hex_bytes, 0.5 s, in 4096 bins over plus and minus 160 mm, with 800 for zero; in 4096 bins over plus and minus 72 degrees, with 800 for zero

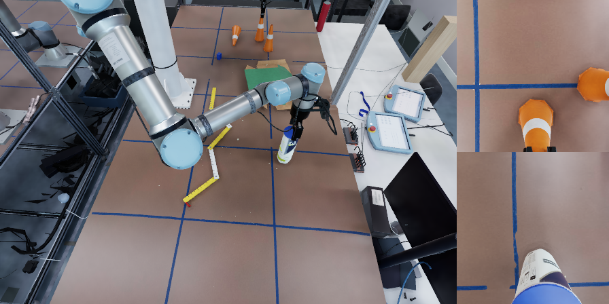R 279 782 651, 0 100 0, -9 0 -100, 87. L 244 816 1778, 0 100 0, -9 0 -100, 21. Camera 995, 0 82 57, 100 0 0

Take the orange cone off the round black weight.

8008008008008008000008077FF7FF7FE7F580389C
